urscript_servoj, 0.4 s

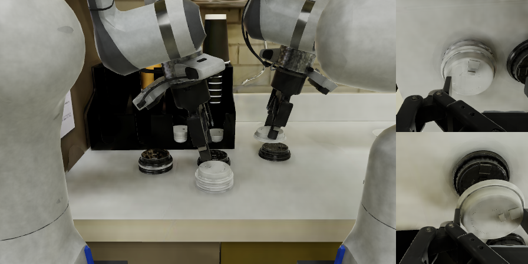R joints -9 9 13 -143 28 153 -108, 471 -163 68, 3 25 -97, -100 7 -1, 74. L joints -38 -2 4 -159 -39 161 95, 338 3 71, 1 -25 -97, 100 -5 3, 87. Camera -322 14 352, 94 1 -34, 1 -100 -1
servoj([-0.1498, 0.1610, 0.2337, -2.4979, 0.4841, 2.6675, -1.8764]) # right
rq_move(39) # right
servoj([-0.6652, -0.0427, 0.0755, -2.7784, -0.6763, 2.8059, 1.6510]) # left
rq_move(2) # left

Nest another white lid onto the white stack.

servoj([-0.0753, -0.0343, 0.3108, -2.6691, 0.5592, 2.6664, -1.7641]) # right
rq_move(154) # right
servoj([-0.5762, -0.0976, 0.1370, -2.8010, -0.5793, 2.7497, 1.5888]) # left
rq_move(0) # left
